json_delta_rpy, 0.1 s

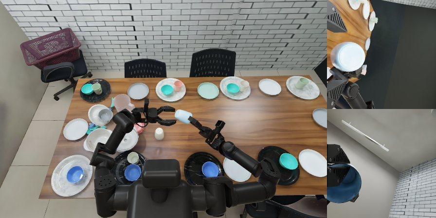R 437 -180 352, 36 73 58, 55 34 -76, 6. L 461 -98 352, 1 -100 -7, -97 -2 22, 90. Camera -89 -24 1273, 55 0 -84, -1 -100 -1

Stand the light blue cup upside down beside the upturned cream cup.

{"right": {"grip": 0.00}, "left": {"position": {"x": 0.3, "y": -4.3, "z": -0.7}, "grip": 0.84}}
